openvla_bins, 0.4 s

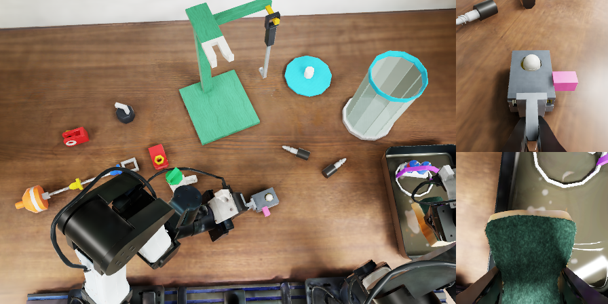R 428 135 770, -5 16 99, 97 -22 8, 40. L 34 129 876, 83 -14 54, 38 86 -35, 9. Camera 890, -1 -36 -93

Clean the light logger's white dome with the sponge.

152 140 144 134 126 121 96 128 128 128 128 128 128 0
